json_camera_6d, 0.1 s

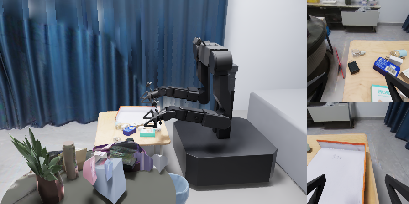R -84 -17 2140, -92 40 4, -9 -31 95, 99. L -48 115 1706, -94 33 3, -10 -37 93, 99. Camera 824, 0 -94 -34
{"right": {"position": [-0.084, -0.017, 2.140], "rotation": [-0.391, -0.862, -0.324, -0.095, -0.313, 0.945], "gripper": 0.099}, "left": {"position": [-0.048, 0.115, 1.706], "rotation": [-0.321, -0.869, -0.377, -0.097, -0.366, 0.926], "gripper": 0.099}}

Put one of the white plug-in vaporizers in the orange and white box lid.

{"right": {"position": [-0.084, -0.017, 2.140], "rotation": [-0.391, -0.862, -0.324, -0.095, -0.313, 0.945], "gripper": 0.099}, "left": {"position": [-0.049, 0.114, 1.707], "rotation": [-0.321, -0.869, -0.377, -0.097, -0.366, 0.926], "gripper": 0.099}}
